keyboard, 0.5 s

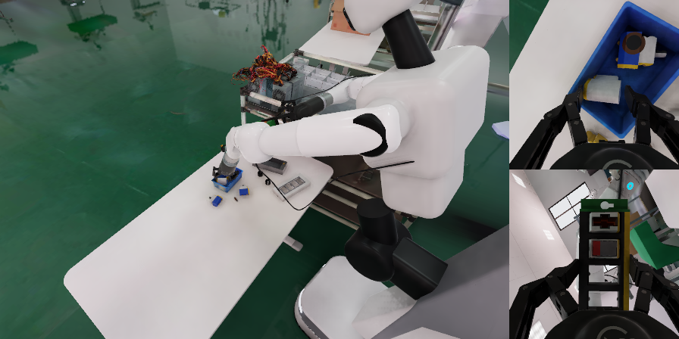R 95 598 839, -79 2 -61, 34 85 -42, 64. L -160 950 861, -26 91 33, 96 27 2, 57. Camera 997, 0 71 70, 100 0 0

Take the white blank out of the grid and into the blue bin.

R> x16 L> d2 r8
